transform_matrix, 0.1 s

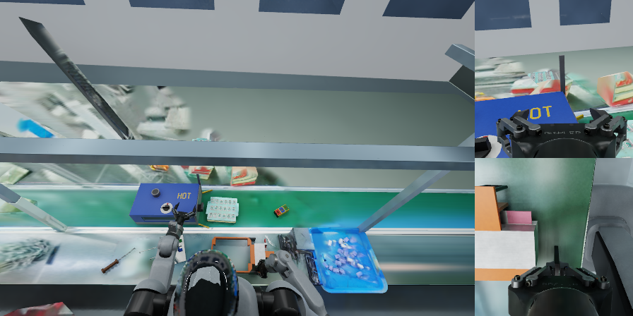R 194 -192 41, 0 35 -94, -100 1 0, 8. L 541 233 210, 96 -12 -26, -13 -99 -3, 102. Camera -62 -48 1348, 66 -2 -75, 0 -100 3
right matrix: -0.006 -1.000 0.000 0.194 -0.938 0.006 0.347 -0.192 -0.347 0.002 -0.938 0.041; gripper: 0.008
left matrix: 0.257 -0.133 0.957 0.541 -0.068 -0.991 -0.119 0.233 0.964 -0.034 -0.264 0.210; gripper: 0.102

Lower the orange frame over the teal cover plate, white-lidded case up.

right matrix: -0.007 -1.000 -0.001 0.193 -0.938 0.007 0.347 -0.194 -0.347 0.003 -0.938 0.064; gripper: 0.000
left matrix: 0.272 -0.246 0.930 0.530 -0.016 -0.968 -0.252 0.212 0.962 0.054 -0.267 0.220; gripper: 0.061
